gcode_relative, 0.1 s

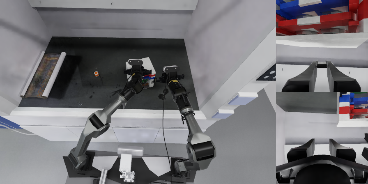R 481 -178 234, 91 19 -38, -20 98 -1, 31. L 526 -11 220, 92 -1 -39, -1 100 -4, 18. Camera -86 -37 940, 51 2 -86, 6 -100 1

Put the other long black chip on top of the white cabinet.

T1 G91 G1 X0.0 Y0.0 Z0.0 A0.0 B0.0 C0.0 S32.0
T2 G91 G1 X-0.1 Y-1.6 Z0.0 A0.1 B0.0 C0.0 S0.0
